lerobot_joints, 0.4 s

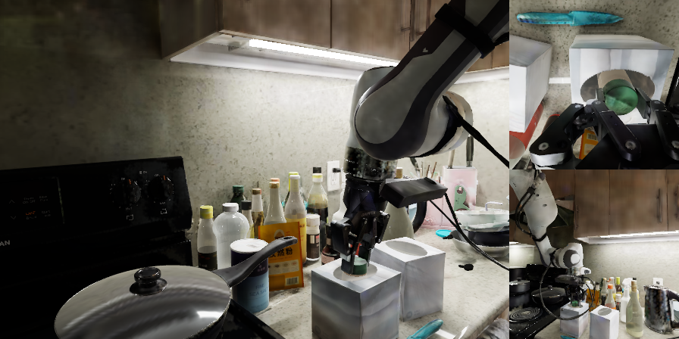R joints -10 -2 11 -141 3 147 -1, 505 12 143, 12 2 -99, -1 100 2, 44. Camera 140 489 396, 81 -57 -13, -58 -82 -3
{"j1.pos": -10.4, "j2.pos": -2.4, "j3.pos": 11.4, "j4.pos": -141.4, "j5.pos": 3.2, "j6.pos": 147.2, "j7.pos": -1.1, "grip.pos": 50}

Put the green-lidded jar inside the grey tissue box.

{"j1.pos": -10.2, "j2.pos": 1.0, "j3.pos": 11.5, "j4.pos": -142.6, "j5.pos": -0.2, "j6.pos": 151.6, "j7.pos": 1.8, "grip.pos": 4}
